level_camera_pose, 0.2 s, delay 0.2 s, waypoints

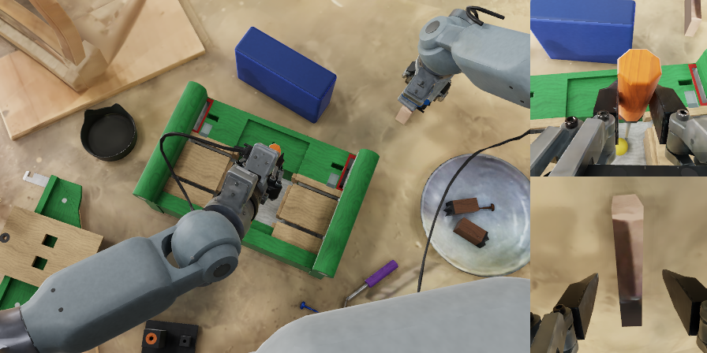R 350 1129 517, 12 98 17, -80 0 60, 55. L 20 959 312, 35 65 68, 89 0 -46, 22. Camera 1221, 0 96 27, 100 0 0
R588782379512598517420500560055 L505740328535565568589500454022

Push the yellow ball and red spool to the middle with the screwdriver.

R588782379513598517420500560056 L487724302543564564583500444007
